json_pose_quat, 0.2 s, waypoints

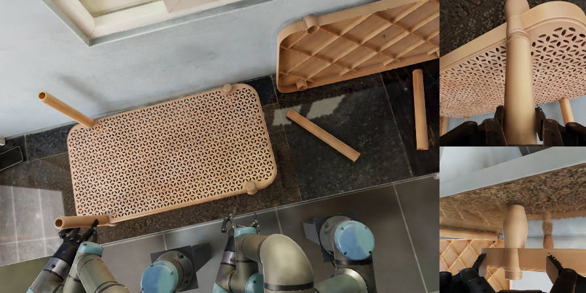R 161 5 117, 84 -42 -35, 43 90 -3, 76. L 242 556 267, 72 -40 -57, 50 87 3, 41. Camera 140 -49 1546, 20 7 -98, -21 -97 -11
{"right": {"position": [0.161, 0.005, 0.117], "rotation": [0.552, 0.174, 0.803, -0.140], "gripper": 0.076}, "left": {"position": [0.242, 0.556, 0.267], "rotation": [0.453, 0.236, 0.853, -0.108], "gripper": 0.041}}

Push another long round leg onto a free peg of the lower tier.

{"right": {"position": [0.162, 0.005, 0.116], "rotation": [0.552, 0.174, 0.803, -0.141]}, "left": {"position": [0.242, 0.556, 0.264], "rotation": [0.451, 0.235, 0.854, -0.110], "gripper": 0.002}}
